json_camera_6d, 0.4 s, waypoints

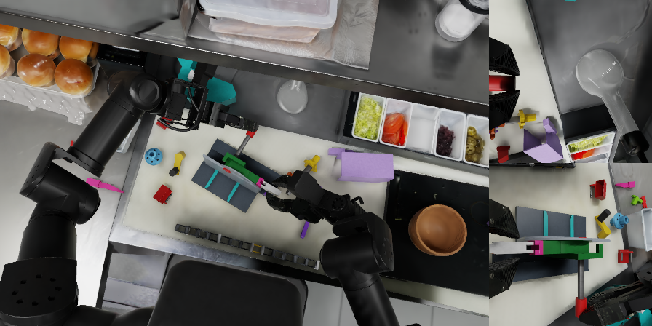R 72 67 1020, -58 -16 80, 52 -83 21, 27. L 22 -96 1066, 73 17 66, 63 20 -75, 20. Camera 1110, 0 -24 -97
{"right": {"position": [0.072, 0.067, 1.020], "rotation": [-0.628, -0.533, -0.566, 0.517, -0.830, 0.209], "gripper": 0.027}, "left": {"position": [0.022, -0.096, 1.066], "rotation": [0.262, -0.964, -0.043, 0.628, 0.204, -0.751], "gripper": 0.020}}

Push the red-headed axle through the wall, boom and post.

{"right": {"position": [0.072, 0.067, 1.020], "rotation": [-0.628, -0.533, -0.567, 0.516, -0.831, 0.209], "gripper": 0.028}, "left": {"position": [0.011, -0.080, 1.062], "rotation": [0.262, -0.964, -0.044, 0.628, 0.205, -0.751], "gripper": 0.005}}
